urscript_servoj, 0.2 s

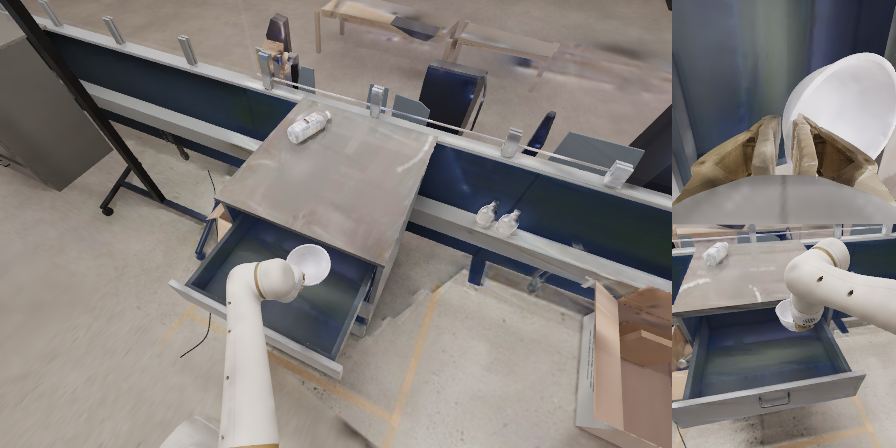R joints -5 19 46 79 -29 67 -56, 616 -51 -2, 40 6 -91, 90 15 41, 4. Camera 391 -336 814, 46 32 -83, 57 -82 0
servoj([-0.0890, 0.3313, 0.8052, 1.3709, -0.5009, 1.1656, -0.9768])
rq_move(249)

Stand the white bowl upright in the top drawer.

servoj([-0.0855, 0.3568, 0.7867, 1.4396, -0.5229, 1.0894, -0.9459])
rq_move(255)
